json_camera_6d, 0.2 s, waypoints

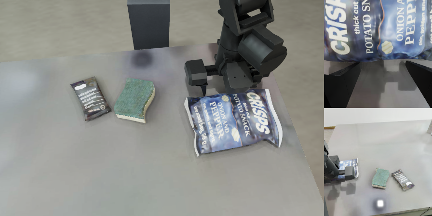R 150 -47 605, 3 61 79, -99 12 -6, 84. Camera 544, 0 -45 -89
{"arm": {"position": [0.150, -0.047, 0.605], "rotation": [0.134, 0.785, -0.605, -0.991, 0.122, -0.061], "gripper": 0.084}}

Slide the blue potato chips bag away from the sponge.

{"arm": {"position": [0.148, -0.015, 0.587], "rotation": [0.135, 0.784, -0.606, -0.990, 0.127, -0.058], "gripper": 0.086}}
